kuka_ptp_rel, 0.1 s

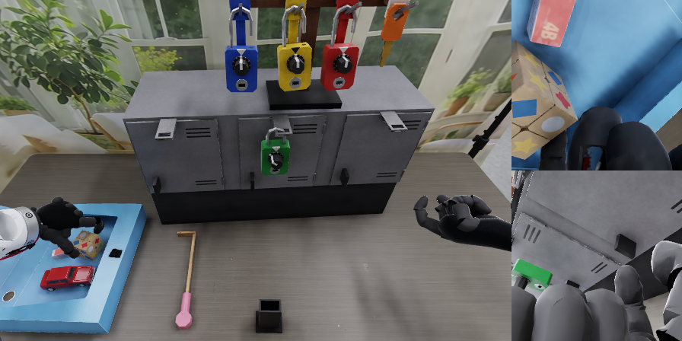R joints -51 -6 20 -84 -128 42 -45, 470 -363 248, 97 7 -21, 7 -100 0, 20, tips -31 -140 196, -20 -157 193, -16 -120 109, -5 -119 103, 9 -115 89. L joints 71 -42 -70 -59 87 -37 8, 500 438 46, -17 5 -98, 95 -25 -18, 59, tips -54 138 179, -36 204 181, -9 140 101, 4 137 77, 16 137 66. Camera 78 -9 697, 73 0 -69, 0 -100 0

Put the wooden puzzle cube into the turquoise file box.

R: GRIP(23.0)
L: PTP_REL {A1 0.86, A2 1.38, A3 -1.78, A4 -3.24, A5 -2.64, A6 -1.26, A7 -3.20}
L: GRIP(61.5)
